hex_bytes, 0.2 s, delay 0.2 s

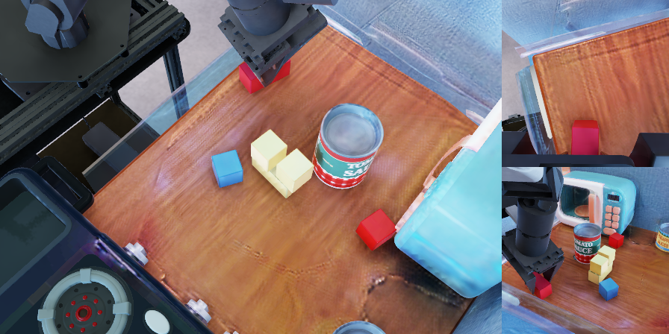R 10 529 406, 30 93 22, 54 2 -84, 37. Camera 552, 0 89 45, 100 0 0

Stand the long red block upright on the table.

7F18008187FA7FB7F76B0
